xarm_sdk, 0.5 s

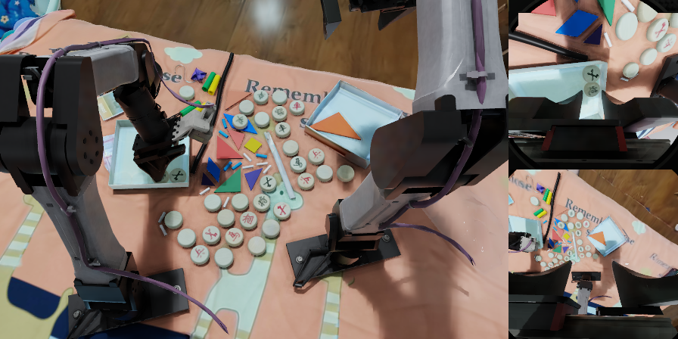R 276 -253 319, 45 -1 -89, -2 -100 1, 87. L 251 115 35, -38 -21 -90, -92 16 35, 40. Camera -123 4 716, 43 -11 -90, -24 -97 0
right.set_servo_cartesian([275.9, -253.2, 319.3, 179.4, -27.1, -0.7])
right.set_gripper_position(850)
left.set_servo_cartesian([250.7, 114.6, 34.7, 158.6, -14.8, -94.4])
left.set_gripper_position(393)

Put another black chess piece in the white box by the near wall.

right.set_servo_cartesian([275.9, -253.2, 319.4, 179.4, -27.1, -0.7])
left.set_servo_cartesian([266.2, 84.5, 84.2, 169.4, -17.3, -102.1])
left.set_gripper_position(385)
